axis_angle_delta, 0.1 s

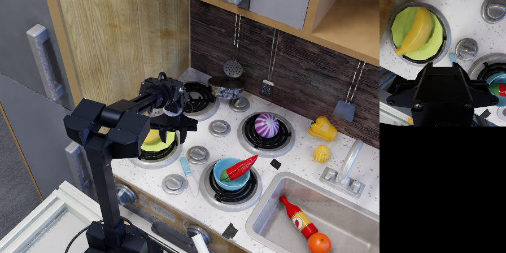R 268 84 95, 7 7 -99, 56 -83 -2, 27. Camera -228 -323 874, 52 38 -76, 59 -81 0

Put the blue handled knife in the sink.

position: -0.5 -2.2 -1.0; rotation: 0.07 -0.24 0.97 7.4; gripper: 2.7
